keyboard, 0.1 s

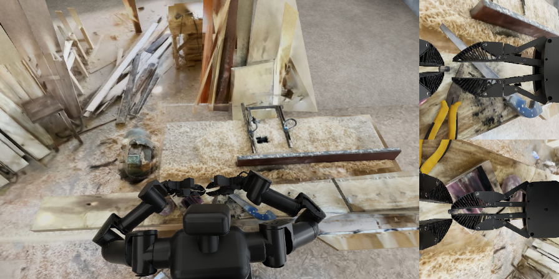R -35 1215 489, -71 70 10, -1 -16 99, 21. L -74 1231 491, 70 70 16, 6 17 -98, 7. Camera 1317, -2 83 56, 100 3 0

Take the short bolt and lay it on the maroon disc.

R> d7 k1 e4 z2 L> a15 r2 s4 k1 j1 x7
